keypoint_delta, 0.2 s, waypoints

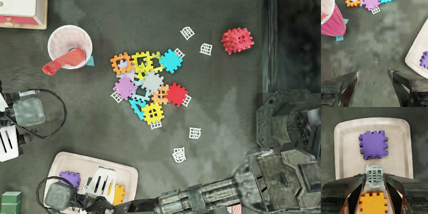R -70 802 -174, -28 96 8, 29 1 96, 27. L -201 736 7, 37 92 11, 30 -1 -95, 51. Camera 840, 13 99 4, 99 -13 0

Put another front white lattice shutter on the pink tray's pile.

R501500500497501493501501506 L498501501502498499503499500
